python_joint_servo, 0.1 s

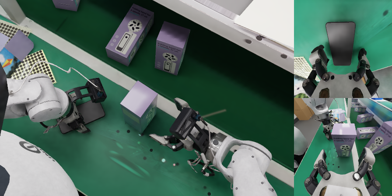R joints -40 -28 19 -92 -55 -50 -21, 359 -112 167, 3 97 -25, 100 -3 0, 108. L joints 75 -55 -40 -116 62 21 -79, 265 122 13, 17 -12 -98, -54 -84 1, 97. Camera 162 -191 963, 27 17 -95, 53 -85 0
right.servo_j([-0.706, -0.489, 0.327, -1.603, -0.958, -0.875, -0.365])
right.gripper.move(0.108)
left.servo_j([1.306, -0.968, -0.696, -2.028, 1.084, 0.364, -1.372])
left.gripper.move(0.097)

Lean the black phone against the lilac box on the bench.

left.servo_j([1.288, -0.952, -0.677, -2.025, 1.067, 0.376, -1.359])
left.gripper.move(0.056)
